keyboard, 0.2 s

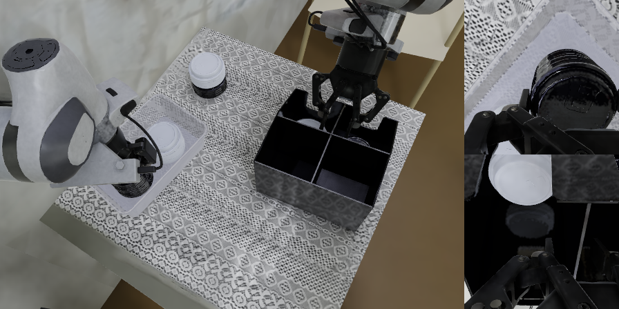R 142 609 363, -29 76 -59, 90 0 -43, 44. L -271 662 318, 0 100 0, -100 0 -4, 88. Camera 713, -7 88 46, 100 8 0

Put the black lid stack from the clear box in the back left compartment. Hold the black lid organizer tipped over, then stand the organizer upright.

R> x1
